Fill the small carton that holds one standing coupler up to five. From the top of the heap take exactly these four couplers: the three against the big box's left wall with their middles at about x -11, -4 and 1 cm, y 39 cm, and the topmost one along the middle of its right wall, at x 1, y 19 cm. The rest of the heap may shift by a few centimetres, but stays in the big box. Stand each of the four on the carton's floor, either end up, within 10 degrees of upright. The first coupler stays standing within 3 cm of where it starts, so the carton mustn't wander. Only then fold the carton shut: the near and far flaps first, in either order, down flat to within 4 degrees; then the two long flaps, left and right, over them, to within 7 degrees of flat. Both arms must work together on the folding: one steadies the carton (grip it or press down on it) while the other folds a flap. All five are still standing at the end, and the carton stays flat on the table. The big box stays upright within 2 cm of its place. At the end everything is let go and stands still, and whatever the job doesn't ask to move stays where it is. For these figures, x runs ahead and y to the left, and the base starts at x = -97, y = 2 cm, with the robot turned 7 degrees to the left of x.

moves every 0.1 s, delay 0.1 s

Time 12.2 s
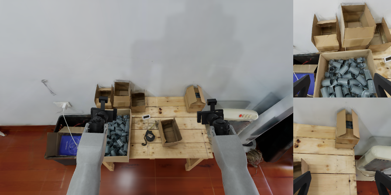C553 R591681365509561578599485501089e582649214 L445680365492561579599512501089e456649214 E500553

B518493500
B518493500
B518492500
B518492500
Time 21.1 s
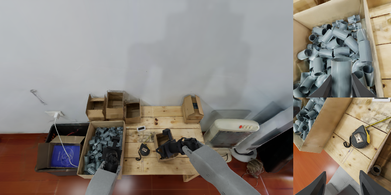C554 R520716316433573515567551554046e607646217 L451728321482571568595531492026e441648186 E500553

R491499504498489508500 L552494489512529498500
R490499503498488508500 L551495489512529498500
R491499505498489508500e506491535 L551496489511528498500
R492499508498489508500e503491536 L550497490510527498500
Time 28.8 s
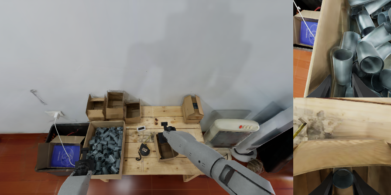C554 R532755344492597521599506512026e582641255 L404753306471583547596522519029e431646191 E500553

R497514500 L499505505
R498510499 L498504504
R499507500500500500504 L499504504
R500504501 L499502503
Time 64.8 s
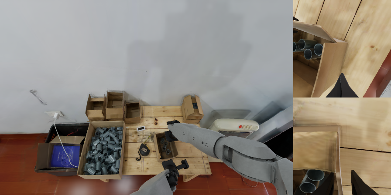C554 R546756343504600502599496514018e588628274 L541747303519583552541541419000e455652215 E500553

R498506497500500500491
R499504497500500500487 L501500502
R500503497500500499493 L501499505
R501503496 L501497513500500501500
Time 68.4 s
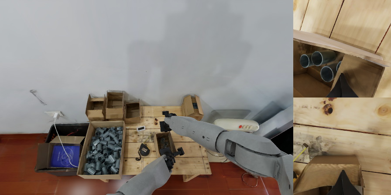C554 R535743359494598520599503513000e590625277 L539755323518582554540544420000e465650230 E500553

R502508486 L500501498
R502509480 L499502499
R505511481 L500501499
R505513485
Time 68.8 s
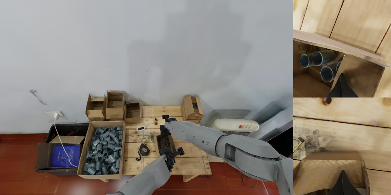C554 R536749352494598520599503513000e590628274 L539755323518582554540544419000e465650230 E500553

R503514490
R500510497
R499506502
R496503505
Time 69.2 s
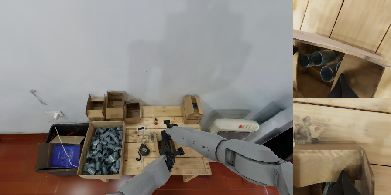C554 R538754348495598520599503513000e590630272 L539755323518582554540544419000e465650230 E500553

R497502506
R497502505
R498502504
R498501504
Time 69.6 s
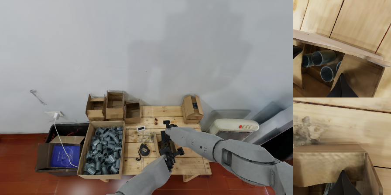C554 R538756348495598519599502513000e588630272 L539755323519582554540543419000e465650230 E500553

R498501504
R498501504
R499501504
R498501504
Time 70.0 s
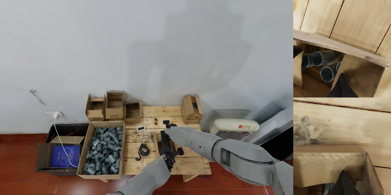C554 R537756348495598519599502513000e587630272 L539755324519582554540543419000e465650230 E500553

R499501504
R498501504
R497500504
R497500504
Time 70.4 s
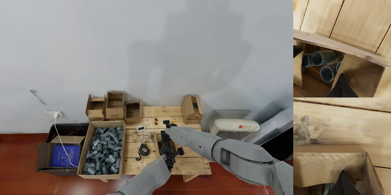C554 R538756348495598518599502513000e587630272 L539755323519582553540543419000e465650230 E500553

R498500504
R498500504
R498500504
R497501504
R497501504
R498501504
R499500504
R499500504
R500501503
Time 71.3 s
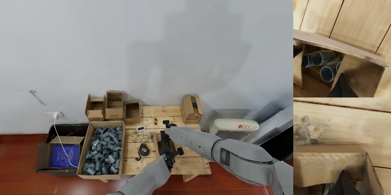C554 R537756348495598519599503514000e587630272 L539755324518582554541543420000e465650230 E500553

R500501504
R500501504 L500498500
R499500504 L500496501
R499500504 L498487502
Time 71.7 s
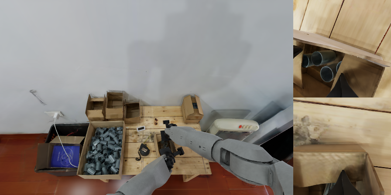C554 R537756348495598519599502514000e587630272 L539755323519583553541543419000e465650229 E500553

R499500504 L496477504
R499501504 L494463506
R499500504 L492456505
R498500504 L483462504501502498500
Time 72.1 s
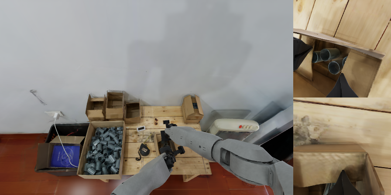C554 R538756348495598518599502513000e587630272 L538746323518583552541542419000e458650227 E500553

R498500504 L475471503499504496500
R498500504 L458487505498506493500
R499501504 L448499506497507491500
R500501503 L444506508497507492500
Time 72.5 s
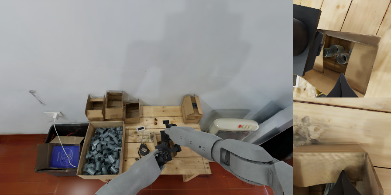C554 R537756348494598519599504513000e587630272 L528737321533583545537532413000e441648226 E500553

R503501503 L449507509497507492500
R502501503 L470511509498506493500
R500500503 L486516509499504495500
R500501503 L507511510500503496500e514503508
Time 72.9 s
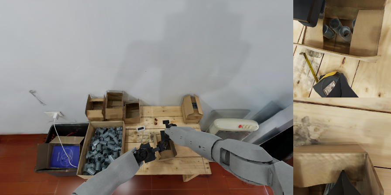C554 R537756348495598519599502514000e586630272 L512743321543582538533524409000e430646227 E500553

R500500503 L521505509501502497500
R500500503 L531500508
R501501503 L533496509
R502501503 L531499511 B501499506
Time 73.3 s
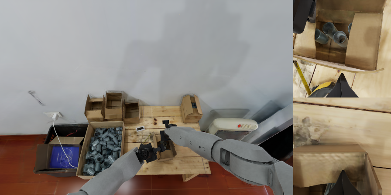C553 R534757349494598520599503512000e583631272 L517748323548581535531521407000e433648231 E500553

R502500503 L527505511
R501501503 L522509509
R501501503 L520509507
R501501503 L514506506
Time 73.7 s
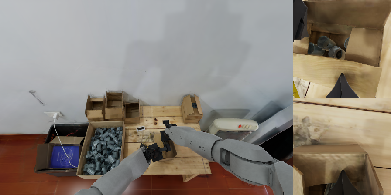C554 R537756348494598519599503513000e586630272 L528752323547581535532522408000e445648232 E500553

R502501503 L509503505
R502500503 L504501504
R501500503 L501502503
R500500503 L500503503
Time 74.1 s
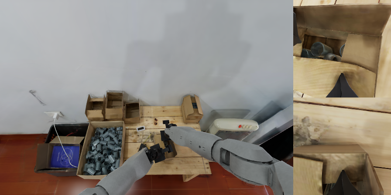C554 R537756348495598519599503514000e586630272 L530753323548580535532521408000e448648233 E500553

R500500503 L499504502
R500497503 L498504503
R499493503 L498504503
R498480503 L498502504
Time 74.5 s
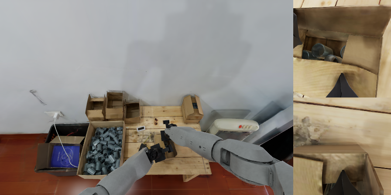C554 R537756348495598520599502513000e588630272 L531753324549579536532522408000e449648233 E500553

R500468504e528496496 L497502504
R502459506e535494495 L496502505
R507456505500500501500 L496501505
R516467502497499506500 L496501505
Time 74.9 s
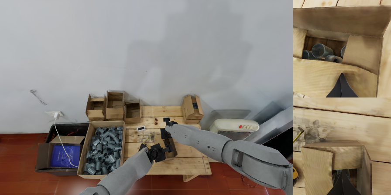C554 R537743347494598520599503513000e599628270 L531753324549579536532522408000e449648234 E500553

R524475505495499510500 L496502505
R538489507493500512500 L496501505
R544495509492500513500 L496501505
R535504508494500510500 L496502505
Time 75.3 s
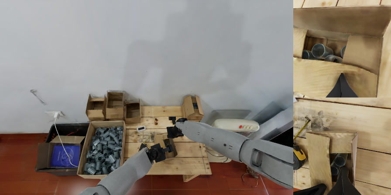C554 R546739345475596508596524514000e610625269 L531753324549579536532522408000e449648234 E500553

R523509507496500506500 L496501505
R501511504498500503500 L495501505
R484510503 L495502505
R472504502 L496501505
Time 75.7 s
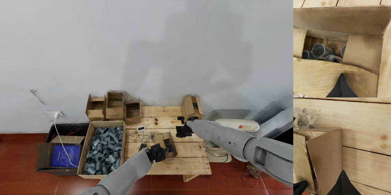C554 R554744347471596505595528511000e611624270 L531753324549579536532522408000e449648234 E500553

R470500500 L496501505
R472500500 L496501505
R471502501 L496501505
R474508501 L496501505
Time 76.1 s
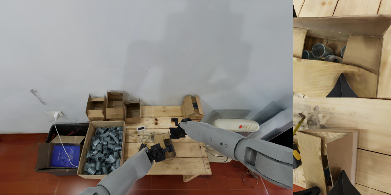C554 R544746345471596505595528513000e604626270 L531753324549579536532522408000e449648234 E500553

R475512501 L496501505
R482511503 L495501505
R488509503 L496501505
R494505504 L496501505
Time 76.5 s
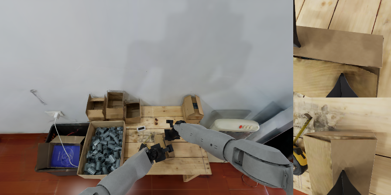C554 R536751344470595505595529512000e596629271 L531753324549579536532522408000e449648234 E500553

R498503506 L496501505
R499502506e495496507 L496501505
R500502505e495496507 L496501505
R499500506 L496501505
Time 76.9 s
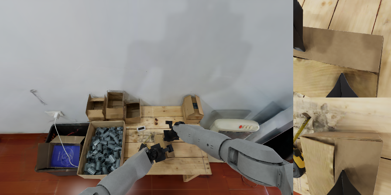C554 R535754344469595504595530512000e592629272 L531753324549579536532522408000e449648234 E500553

R499501506 L495501505
R499501506 L496501505
R499501505 L496501505
R499501505503500499500 L496501505
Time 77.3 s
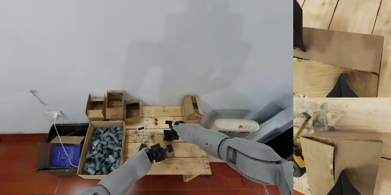C554 R535754344468595503594531511000e591629273 L531753324549579536532522408000e449648234 E500553

R500501505503500499500 L496501505
R500501506503500499500 L496501505
R500501505503500499500 L496501504
R500501505 L496501504
R500501505 L496501505
R500501505 L497501504
R500501505 L496501505
R500501505 L496501505
R500501505 L496501505
R500501505 L496501504
R500498505 L496498504
R500495505 L496495505
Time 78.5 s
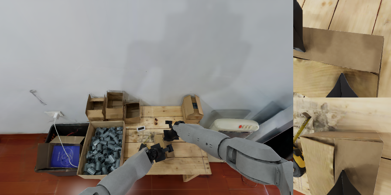C554 R535754344468595503594531512000e592629273 L531753324549579536532522408000e449648233 E500553

R503485503 L493486502
R506475501 L490478499
R517464497500500501516 L480470493501500500515
R527457497500500500516 L470467487501500500515
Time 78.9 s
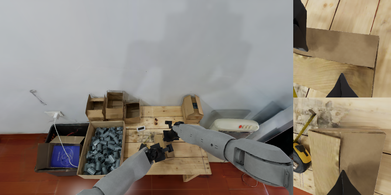C554 R535749342470595505595529513001e600627271 L530748322548580536532523408001e443648231 E500553

R536452494500501500530 L459467483501500501529
R537450492501500500519 L454469479501500501518
R531456493501500500518e550476488 L461474481501500501518
R526463495501500500509e540478491 L470479485501500501510
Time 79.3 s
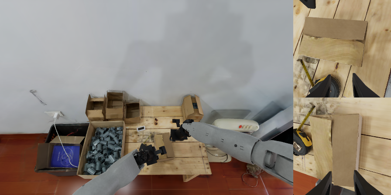C554 R546734337470595504595529513032e619621267 L516735315548580536531523408032e426645222 E500553

R516476502501500500505 L484486493501499500505
R507486506 L494490498
R498492506 L499494502
R496493505 L500495504
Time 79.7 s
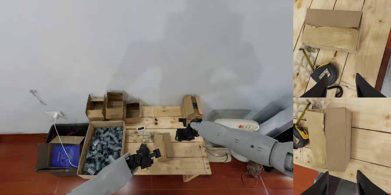C554 R553728335471596505595528512039e628616264 L510732310547580536531522408039e418642217 E500553

R498494506 L499496505
R498494506 L499497505
R498494506 L499497505
R498495506 L500497504
R499496504 L500498503
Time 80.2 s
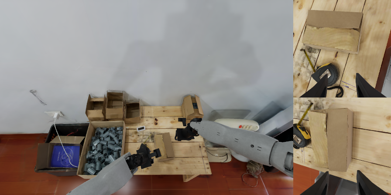C554 R552727336471595505595529512039e628616265 L510731311547580536532523408039e418642217 E500553

R499498501
hold
hold
hold
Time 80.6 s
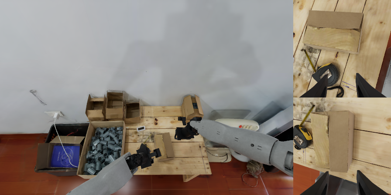C554 R552726336470595505595529513039e628616265 L510731311547580537532523408039e418642217 E500553

hold
hold
hold
hold
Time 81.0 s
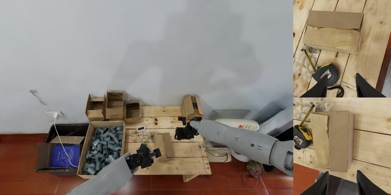C554 R552726336470595505595529513039e628616265 L510731311547580537532523408039e418642217 E500553

hold
hold
hold
hold
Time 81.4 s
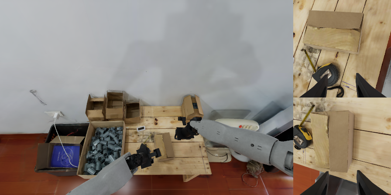C554 R552726336470595505595529513039e628616265 L510731311547580537532523408039e418642217 E500553

hold
hold
hold
hold
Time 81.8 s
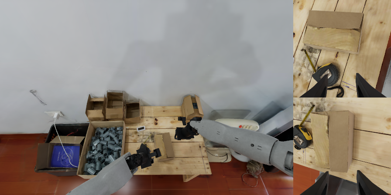C554 R552726336470595505595529513039e628616265 L510731311547580537532523408039e418642217 E500553

done
